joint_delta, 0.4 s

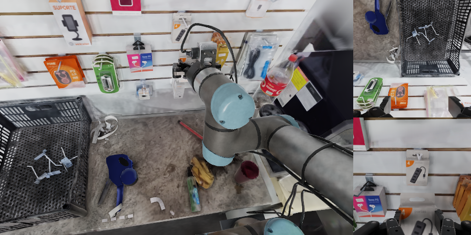R joints 92 -101 138 -191 -90 180, 514 -153 522, 90 3 -44, 4 -100 0, 53. L joints 72 -125 111 -103 -81 -16, 380 363 623, 49 1 -87, 0 100 0, 88. Camera 59 -2 930, 52 -16 -84, -16 -98 9

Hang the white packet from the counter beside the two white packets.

R494485464557506499460
